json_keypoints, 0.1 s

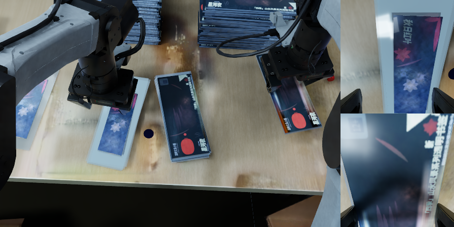R 414 -264 72, 0 -5 -100, 23 -97 5, 74. L 347 95 63, -1 -1 -100, -14 -99 1, 67. Camera -1 -7 714, 46 -3 -89, 3 -100 5
{"right": {"points": [413.4, -257.5, 192.0, 402.8, -217.8, 69.8, 424.6, -309.4, 74.5]}, "left": {"points": [348.0, 96.3, 182.7, 340.4, 52.3, 63.2, 352.7, 138.3, 62.3]}}

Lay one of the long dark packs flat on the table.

{"right": {"points": [418.3, -279.3, 178.5, 409.1, -245.3, 55.5, 430.3, -331.7, 62.3]}, "left": {"points": [344.4, 78.8, 168.6, 336.5, 33.4, 48.8, 347.8, 124.1, 48.5]}}
